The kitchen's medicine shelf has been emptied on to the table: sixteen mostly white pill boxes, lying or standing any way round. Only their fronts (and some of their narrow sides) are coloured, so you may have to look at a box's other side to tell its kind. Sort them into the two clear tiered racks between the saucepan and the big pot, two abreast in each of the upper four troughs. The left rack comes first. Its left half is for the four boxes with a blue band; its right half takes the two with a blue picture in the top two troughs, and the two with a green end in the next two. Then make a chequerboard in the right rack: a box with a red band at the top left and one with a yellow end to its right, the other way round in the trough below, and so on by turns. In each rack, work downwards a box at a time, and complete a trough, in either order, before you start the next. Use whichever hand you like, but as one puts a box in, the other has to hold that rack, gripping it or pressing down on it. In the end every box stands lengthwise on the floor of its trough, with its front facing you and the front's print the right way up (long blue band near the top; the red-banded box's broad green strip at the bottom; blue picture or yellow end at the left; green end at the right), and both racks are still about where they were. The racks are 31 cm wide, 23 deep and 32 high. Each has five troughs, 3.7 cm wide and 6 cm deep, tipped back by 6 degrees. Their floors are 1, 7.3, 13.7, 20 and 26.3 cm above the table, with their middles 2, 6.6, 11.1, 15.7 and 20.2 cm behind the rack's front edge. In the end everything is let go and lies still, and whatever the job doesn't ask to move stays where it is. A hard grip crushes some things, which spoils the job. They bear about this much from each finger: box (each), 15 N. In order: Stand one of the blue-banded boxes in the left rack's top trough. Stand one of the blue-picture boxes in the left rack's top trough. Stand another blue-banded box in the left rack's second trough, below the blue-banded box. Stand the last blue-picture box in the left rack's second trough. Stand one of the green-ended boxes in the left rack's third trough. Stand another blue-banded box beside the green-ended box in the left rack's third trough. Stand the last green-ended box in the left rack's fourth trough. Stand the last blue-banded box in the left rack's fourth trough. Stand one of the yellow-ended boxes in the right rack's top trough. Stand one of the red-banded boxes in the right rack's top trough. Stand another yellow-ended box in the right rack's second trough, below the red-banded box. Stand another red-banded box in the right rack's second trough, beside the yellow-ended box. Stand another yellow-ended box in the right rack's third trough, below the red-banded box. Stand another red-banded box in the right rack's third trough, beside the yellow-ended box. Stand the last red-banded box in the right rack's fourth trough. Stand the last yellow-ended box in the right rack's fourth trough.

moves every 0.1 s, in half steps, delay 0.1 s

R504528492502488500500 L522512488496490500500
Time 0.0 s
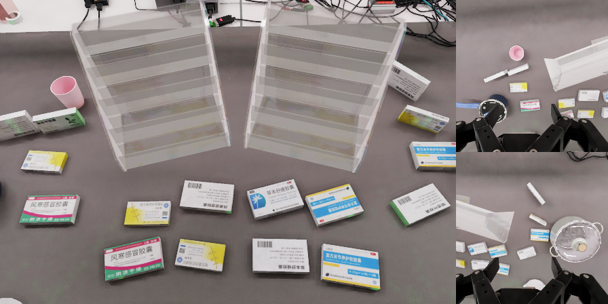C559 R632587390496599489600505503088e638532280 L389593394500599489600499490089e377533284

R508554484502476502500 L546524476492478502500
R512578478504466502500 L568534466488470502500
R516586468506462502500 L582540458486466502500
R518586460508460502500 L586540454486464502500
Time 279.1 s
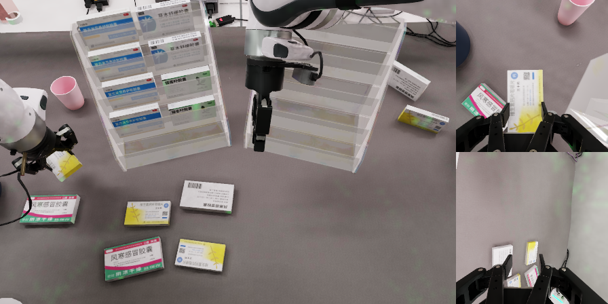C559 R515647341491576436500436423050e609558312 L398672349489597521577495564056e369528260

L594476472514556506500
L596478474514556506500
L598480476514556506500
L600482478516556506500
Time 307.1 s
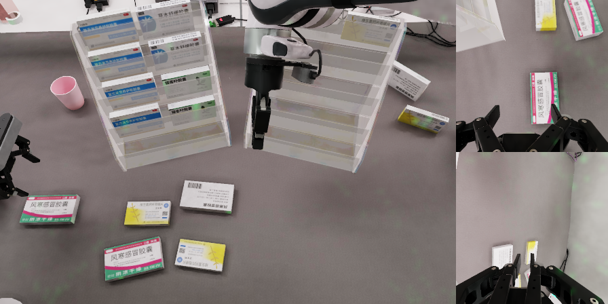C559 R515647341491576435500435424020e608558312 L379679336526596500500500400089e388529260

L480538462
L484532468
L486526472
L486526472
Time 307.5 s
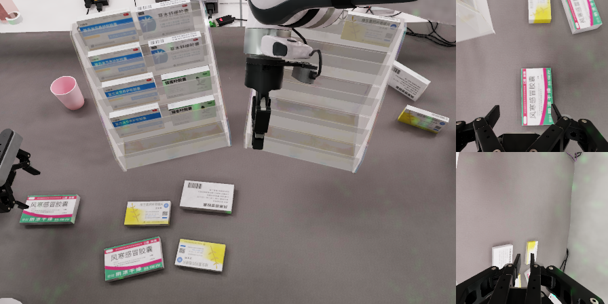C559 R515647341491576435500435424020e608558312 L378684333527596500500500400089e385529264

L486524470
L488524472
L488522472
L490520472
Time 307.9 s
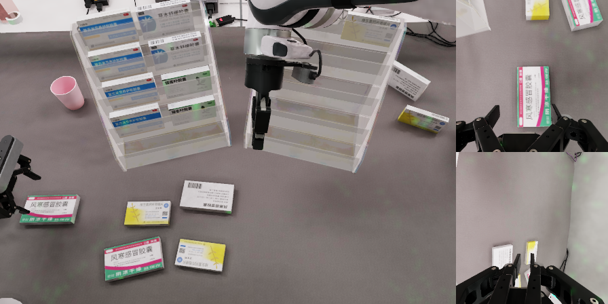C559 R515647341491576435500435424020e608558312 L377686331527596500500500400089e383529266

L490520472
L490516476
L488510480
L488506482
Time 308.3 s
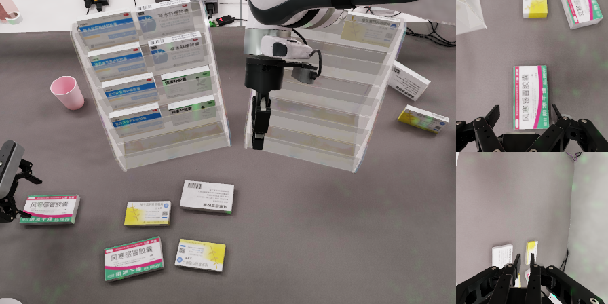C559 R515647341491576435500435424020e608558312 L377688329527596500500500400089e382529268

L488504484
L488504484
L488504484
L490502486
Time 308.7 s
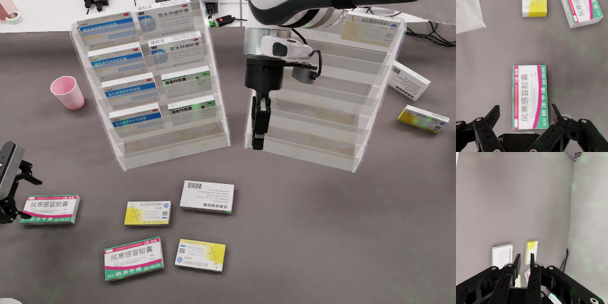C559 R515647341491576435500435424020e608558312 L377689328527596500501500400089e382529268

L492500490
L496498496
L498496500
L498496500
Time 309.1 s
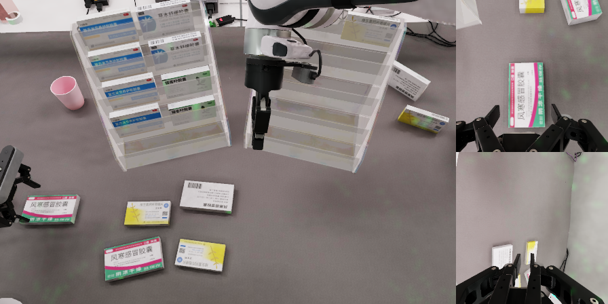C559 R515647341491576435500435424020e608558312 L376689327526597500501500400089e382529268

L498496500
L498496500
L498496500
L498496500
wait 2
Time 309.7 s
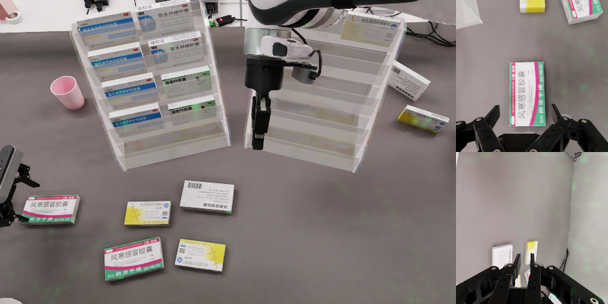C559 R515647341491576435500435424020e608558312 L376689327525597501501501400089e382529267

hold
hold
hold
hold
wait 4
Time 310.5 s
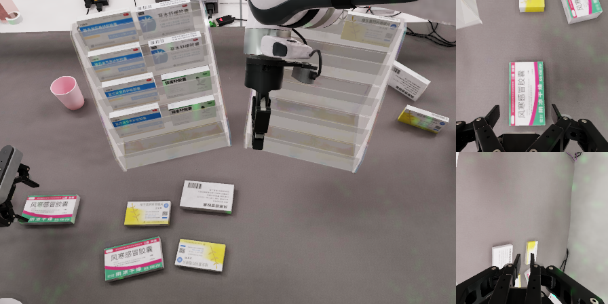C559 R515647341491576435500435424020e608558312 L376689327525597501500501400089e383529267

L508512500
L514524500
L516536500500498498500
L512544502
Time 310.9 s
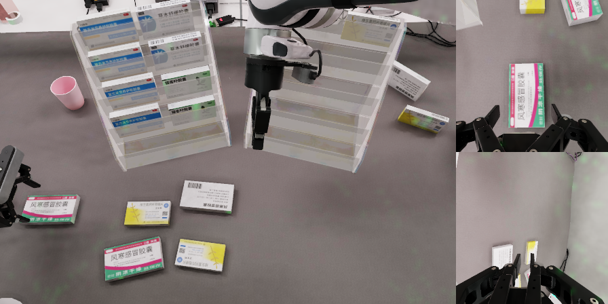C559 R515647341491576436500435424020e608558312 L377689327526597501502501400089e382529268

L510546500
L508540502
L508536506
L510534512
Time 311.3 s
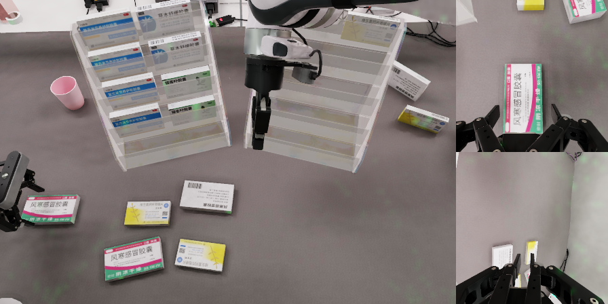C559 R515647341491576436500435424020e608558312 L378693325526597501502500400089e379530273

L510532514
L510534514
L510534512
L508528512
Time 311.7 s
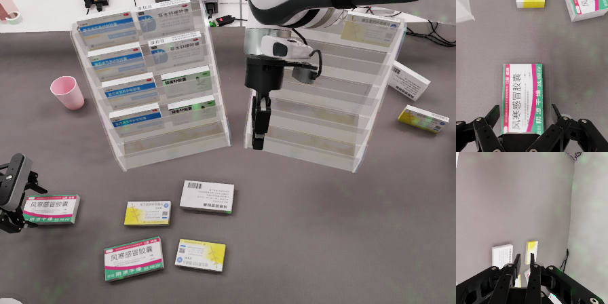C559 R515647341491576436500435424020e608558312 L378696326526597501502500400089e376530276

L506524512
L506518512
L504516512
L502514510
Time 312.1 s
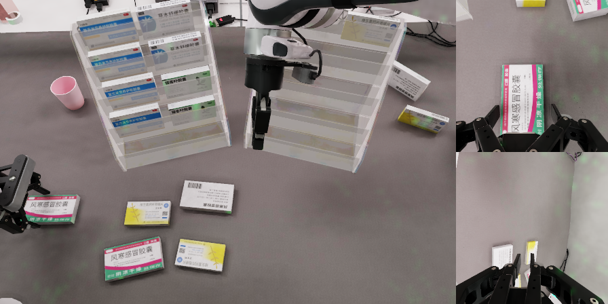C559 R515647341491576436500435424020e608558312 L379697326526597501502500400089e374531279

L502514510
L504514508
L506512504
L504510502
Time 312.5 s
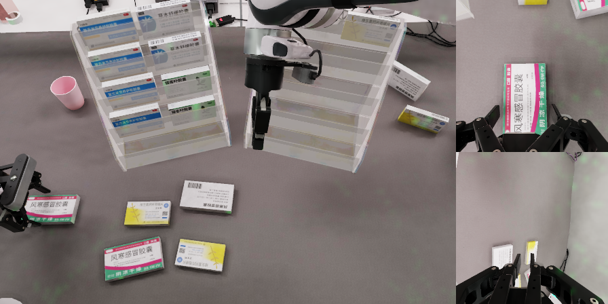C559 R515647341491576436500435424020e608558312 L379698327526597501501501400089e372532281

L502506500
hold
L496498498
L494496500
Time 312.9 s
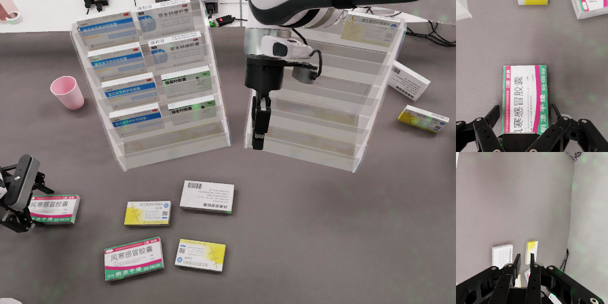C559 R515647341491576436500435424020e608558312 L380699327527596500501500400089e370533284

L494496500
L494496500
L494496500
L494496500
L494496500
L496494500
L496494500
L498496498
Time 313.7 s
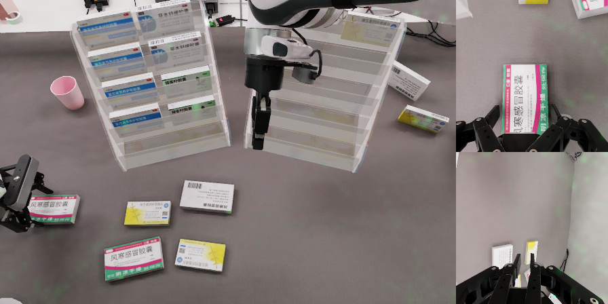C559 R515647341491576436500435424020e608558312 L380699327526596501502500400089e370533284

L498496498
L500498496
L502498494
L502500492
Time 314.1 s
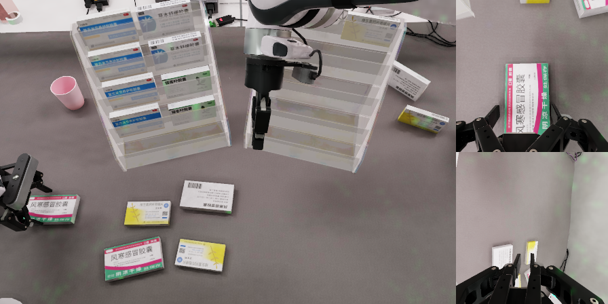C559 R515647341491576436500435424020e608558312 L379699328526597502502501400089e371532283

L502500492
L502500494
L502500496
hold
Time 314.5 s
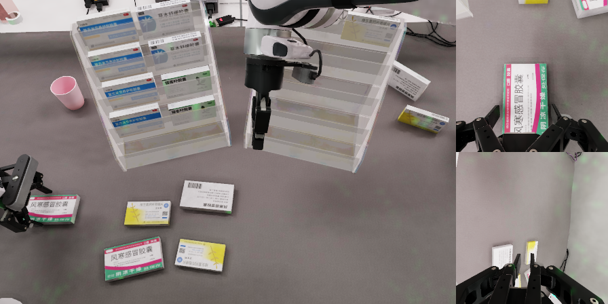C559 R515647341491576436500435424020e608558312 L379699327526597501502500400089e371532283

hold
hold
hold
R500500500500500500529 L500500500500500500480
R500500500500500500529 L500500500500500500480
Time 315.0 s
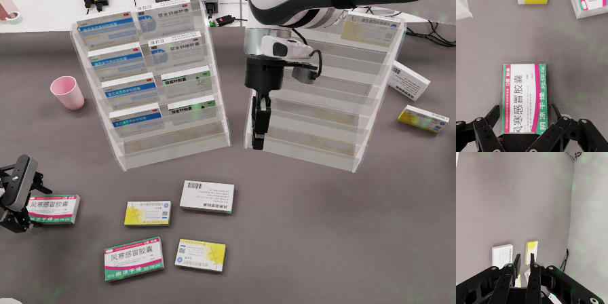C559 R515647341491576436500435424021e608558312 L379699327526597501502500400087e371532283

R500500500500500500528 L500500500500500500482
R500500500500500500516
hold
hold
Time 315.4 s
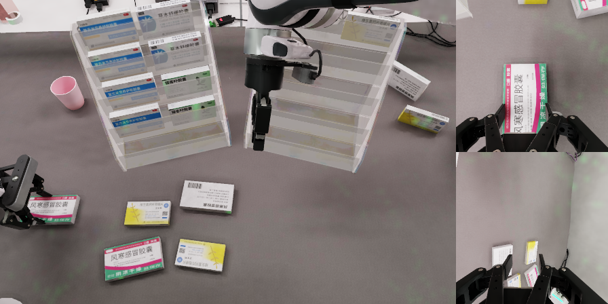C559 R515647341491576436500435424049e608558312 L379699327526597501502500400069e371532282

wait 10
L502482514
L504464528
L520446544
L532432556
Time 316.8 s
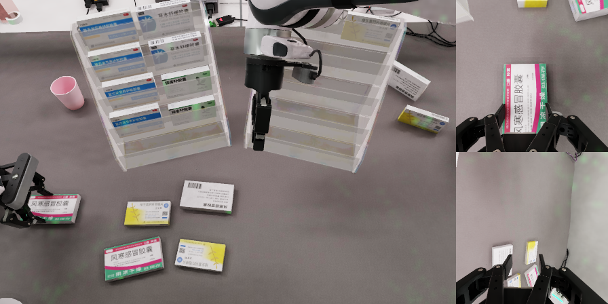C559 R515647341491576436500435424049e608558312 L381696329527596500500500400069e374531279

L530442546
L546448540
L562454536
L580458534
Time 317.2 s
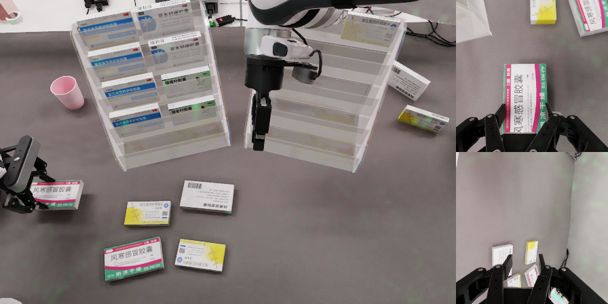C559 R515647341491576436500435424049e608558312 L386689334527596500501500400069e381530271

L590460536
L596464534
L598466532
L600468530
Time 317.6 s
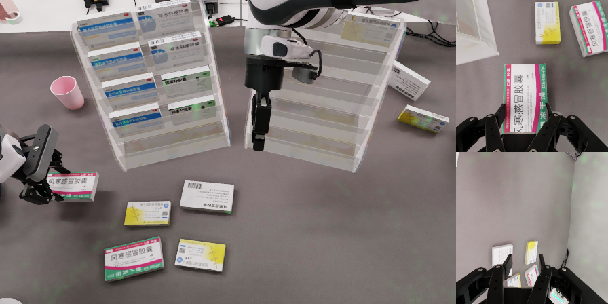C559 R515647341491576436500435424049e608558312 L399684338526596500501500400069e386529267

L600470528
L602472528
L604474526
L606474524
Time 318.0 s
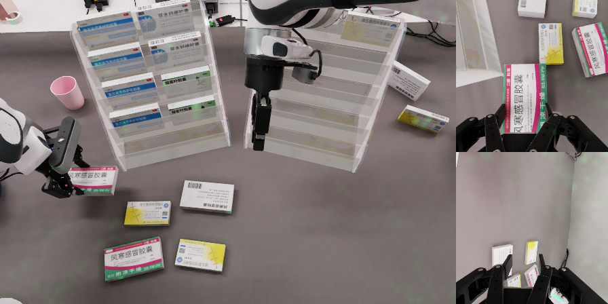C559 R515647341491576436500435424049e608558312 L412681340526597500501500400069e389530265

L608476524
L610476522
L612478522
L614480520
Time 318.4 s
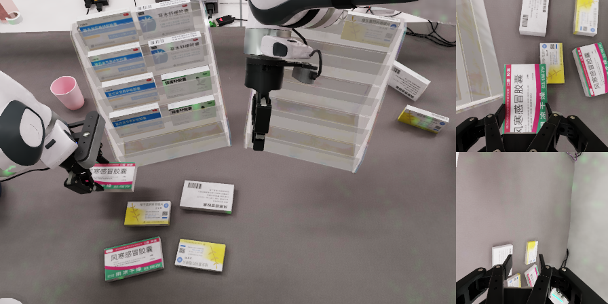C559 R515647341491576436500435424049e608558312 L423679341524597499500499400069e390530264

L618480520502498494500
L622482518502496494500
L626482516502496492500
L630480512500496490500
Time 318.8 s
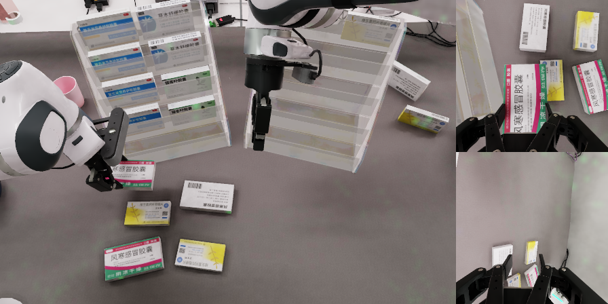C559 R515647341491576436500435424049e608558312 L437676341521598500500500400069e391530265

L632480510500496488500
L634478508500496486500
L636478506500496486500
L638478500500496484500
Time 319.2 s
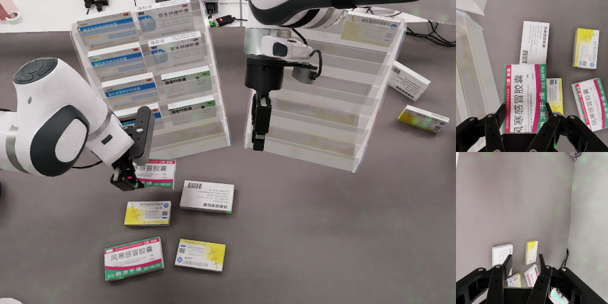C559 R515647341491576436500435424049e608558312 L451674340519598501500501400069e389530270

L638478498498496484500e484514574
L634478494498496484500e492516570
L632478494498496486500
L626482494514496486500
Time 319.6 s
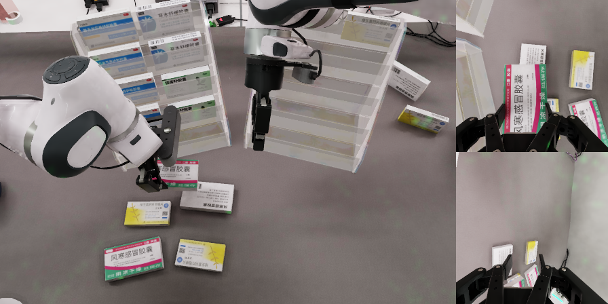C559 R515647341491576436500435424049e608558312 L466671337521598501499501400069e388531275

L622484494528498484500
L612486494536498484500
L590492488528498486500
L580494486524498486500
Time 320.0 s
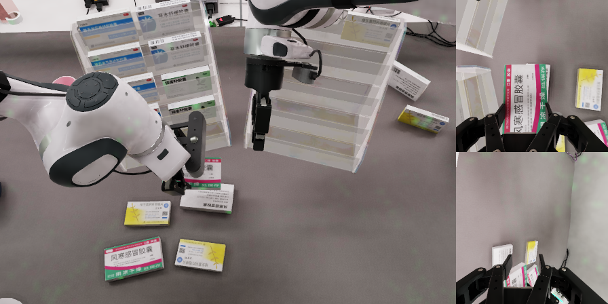C559 R515647341491576436500435424049e608558312 L477668337523596516499517401069e390532277

L568496490520498488500
L570494492522498488500
L570494494520500488500
L582492488526500488500
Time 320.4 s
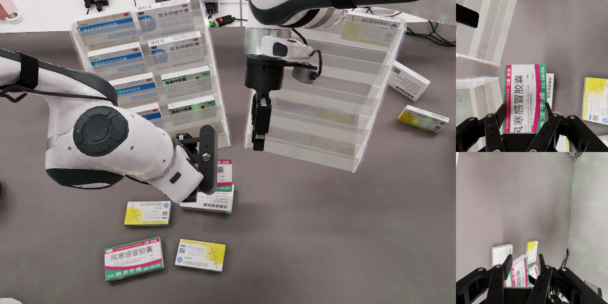C559 R515647341491576436500435424049e608558312 L484666335524591532500533406069e393532276

L572498490518502490500
L582500488526500494500
L592500486534502496500
L604498484540500498500
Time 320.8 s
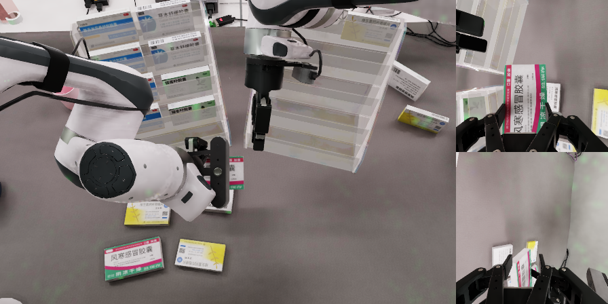C559 R515647341491576436500435424049e608558312 L490663335526585545500547412069e395533275

L614496480542500498500
L610492486544502498500
L598494492540502498500
L574506494526502498500
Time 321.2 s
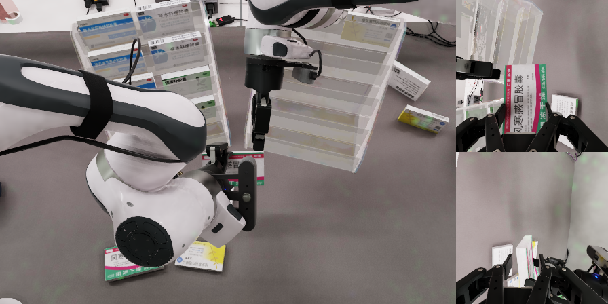C559 R515647341491576436500435424049e608558312 L503656335525567570501572430069e401534274

L554510502512502500500
L538512508504502500500
L530510512
L526516504
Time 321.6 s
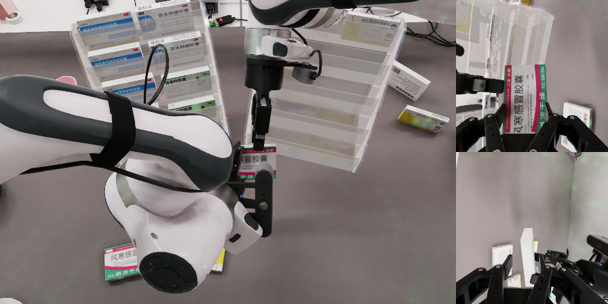C559 R515647341491576436500435424049e608558312 L507653337524561575502577437069e403535274

L522518504496506502500
L520518504496506502500
L520516504496506502500
L520514504496506502500
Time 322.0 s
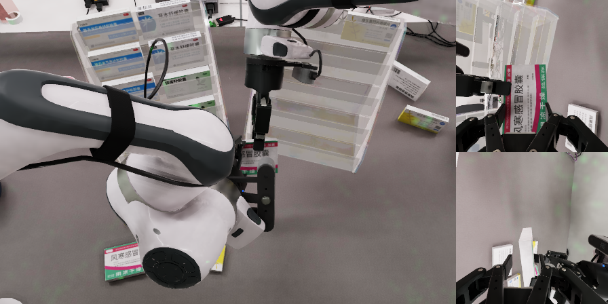C559 R515647341491576436500435424049e608558312 L507651339524560576502578437069e403535274

L518512504494506502500
L518512502494506502500
L516514498494506502500
L516518494494506500500
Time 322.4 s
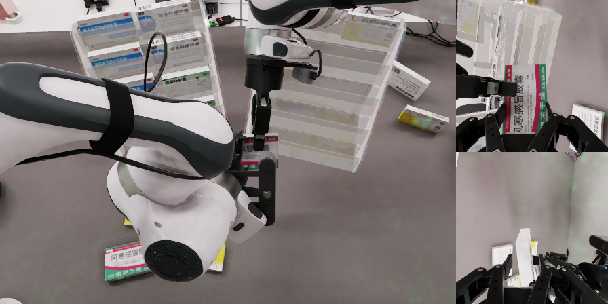C559 R515647341491576436500435424049e608558312 L508649341524560577502579438069e403535274

L516522490492506500500
L516522488492506500500
L516522488492506500500
L516522488492506500500
L516522488494506500500
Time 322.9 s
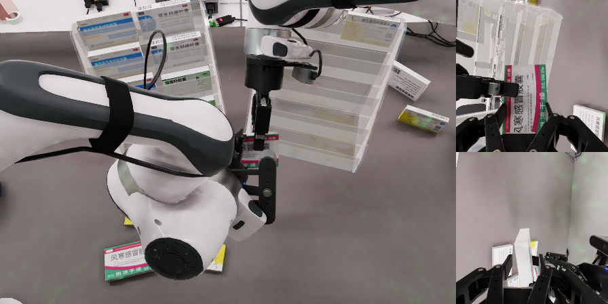C559 R515647341491576436500435424049e608558312 L508650341524560576502578437069e403535274

L514518492494506502500
L512516494
L510514496
L508510498
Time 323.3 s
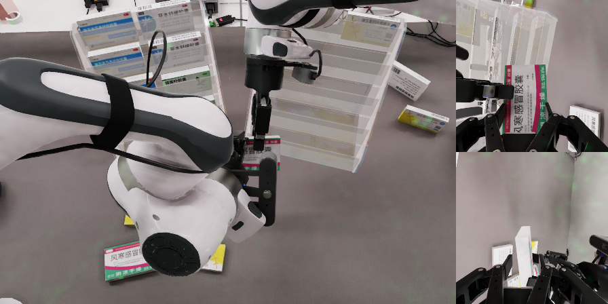C559 R515647341491576436500435424049e608558312 L509651340526562574500576435069e404536275

L506506498
L504500498
hold
L498494502
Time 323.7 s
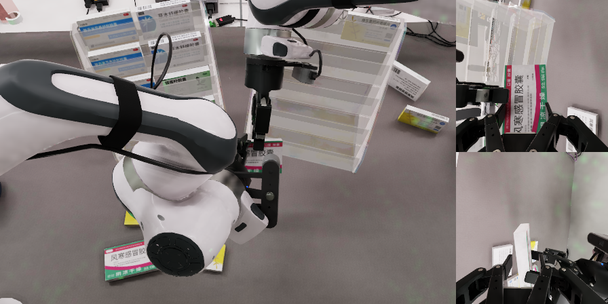C559 R515647341491576436500435424049e608558312 L510653339526563573499576435069e405536276

L496496502
L496496502
L496496500
L496496500
L496496500
L496496500
L496496500
L496496500
L496496500
L496496500
R500506500500500500469 L496496500
R500510498500500500469 L496496500
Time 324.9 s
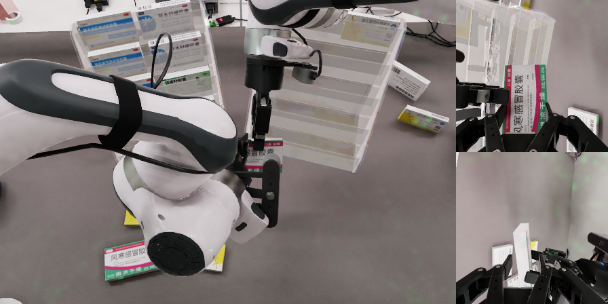C559 R515647341491576435500435424049e608558312 L510653340526563573499576435069e405536276

R500510500500500500469 L496496500
R498508500500500500485 L496498500
R498504500 L496500500
R498504500
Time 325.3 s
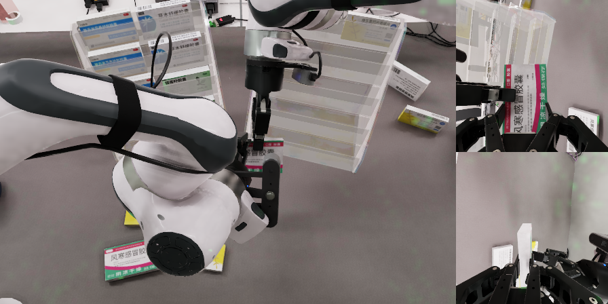C559 R515648341491576436499435424018e608558312 L510652340526563573500576435069e405536275

R498504500
R498504500
R498504500
R498504500
R500504500
R500504500
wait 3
L500498500500498498520
L500498500500498498520
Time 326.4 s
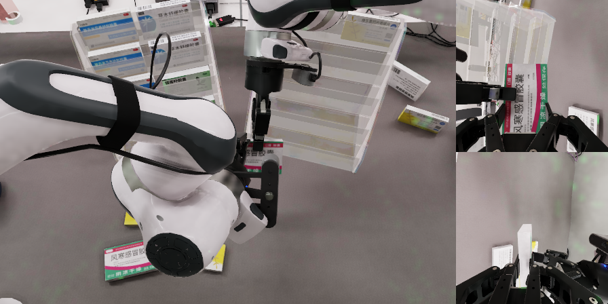C559 R515648341491576435500435424018e608558312 L509652340526563574499576435070e404536275

L500498500500498498519
hold
L502504496
R498496502 L502506496
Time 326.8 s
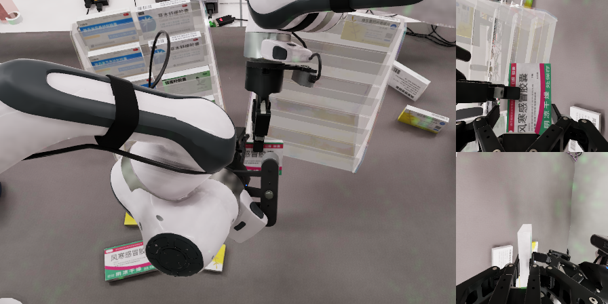C559 R515649341491576435500435424018e608558312 L509651340526562574500577436089e404536275

R498496502 L502504496
R498496502 L502504498
R498496502
R498496502
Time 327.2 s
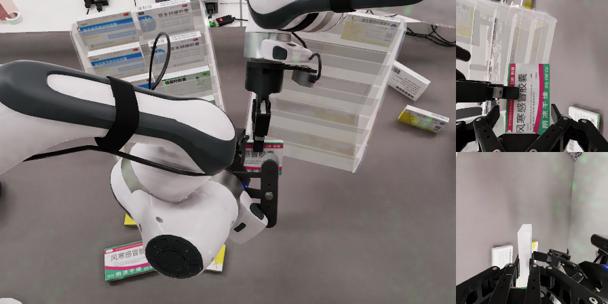C559 R515649341491576435500435424018e608558312 L509652340526562574501577436089e404536275

R498496502
R498496502 L498494490
L494486480
R512496528506500498500 L490478472500502502500
R522496552510502498500 L484470466
R532476566516502496500 L480480482494506508500
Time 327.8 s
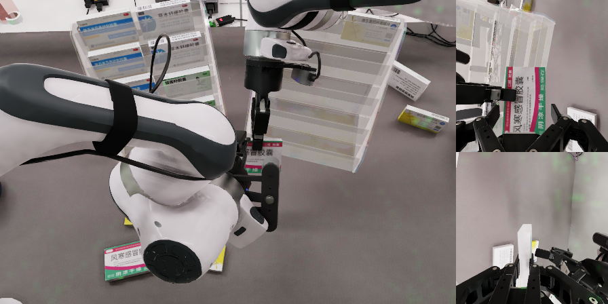C559 R515648343490577437499436423018e608558312 L510650337527562574500577436089e403535274

R536456570518502494500 L480492498492510514500
R540436564520502492500 L482506512488516518500
R534446542514500492500 L486510516488512516500
R536442538516502490500 L490522526486514516500
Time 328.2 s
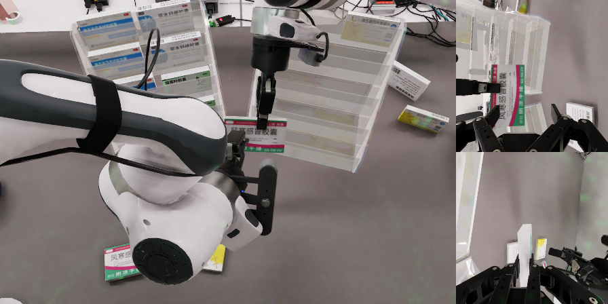C559 R518641354488582444498443418018e609556311 L508650337527565571492575435089e401534273

R538442540516504490500 L496528532484516516500
R542436548518506488500 L500536536482520518500
R538448538512504488500 L506534530484516514500
R538446540512504488500 L512538534484516512500
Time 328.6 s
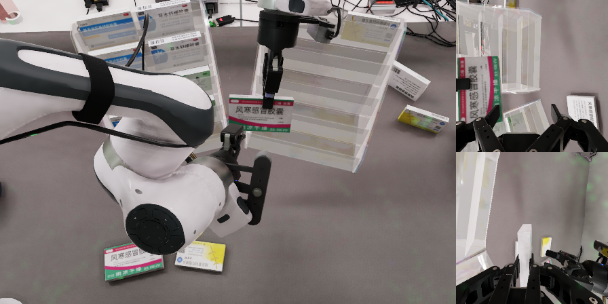C559 R521633360488586451496450414018e610554309 L505652341527569567483572433089e400534275

R538444544514506488500 L520542536484518512500
R540438552516508488500 L524548542482522514500
R534452538514506490500 L522540536486516512500
R536450542514506490500 L522542540484518512500
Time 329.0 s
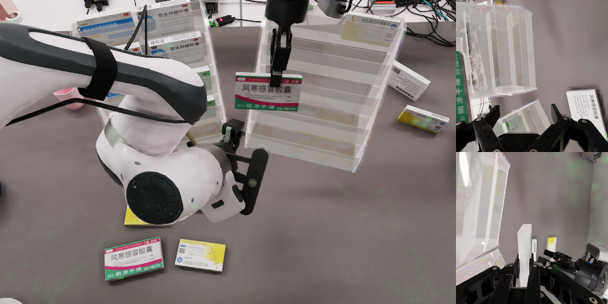C559 R524624367489590457493457410018e611552307 L504656345527574561473567431089e401536279

R538448546514506488500 L524542540484520512500
R544442556516508488500 L526544544484524512500
R536456544512506490500 L524536538486518508500
R536456548514508490500 L522540542486518508500
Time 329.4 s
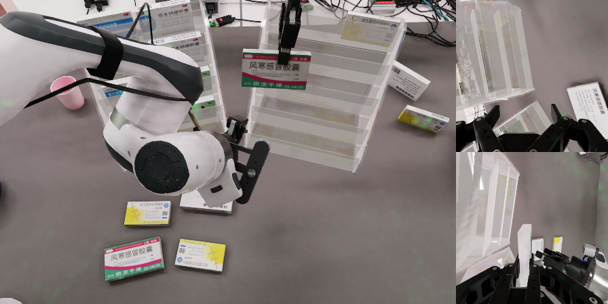C559 R529614375489593466490465407018e611551307 L505661351527580554461560430089e403539286

R538458554516508490500 L524542542484522508500
R542452562518508488500 L524546546484524510500
R546450570522510488500 L524556556482530510500
R546452574524512488500 L526566562480534512500
